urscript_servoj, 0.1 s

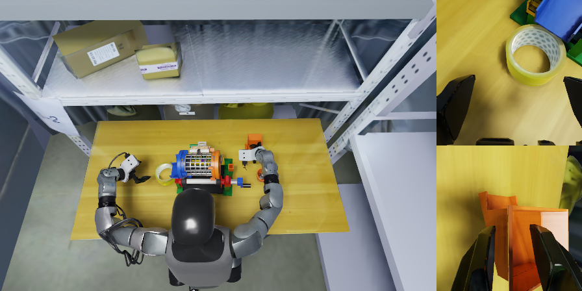R joints -66 -46 33 47 -23 -12 48, 435 -217 87, 60 21 -77, 78 5 62, 28. L joints -33 76 -10 21 -35 19 -70, 312 265 124, 44 -61 -66, -81 -59 0, 80. Camera -82 -38 1116, 46 -2 -89, 0 -100 2
servoj([-1.1446, -0.7986, 0.5752, 0.8154, -0.4061, -0.2051, 0.8319]) # right
rq_move(166) # right
servoj([-0.5822, 1.3268, -0.1760, 0.3722, -0.6123, 0.3366, -1.2225]) # left
rq_move(5) # left

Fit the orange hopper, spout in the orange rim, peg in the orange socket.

servoj([-1.1453, -0.7897, 0.5800, 0.8209, -0.4080, -0.2048, 0.8348]) # right
rq_move(180) # right
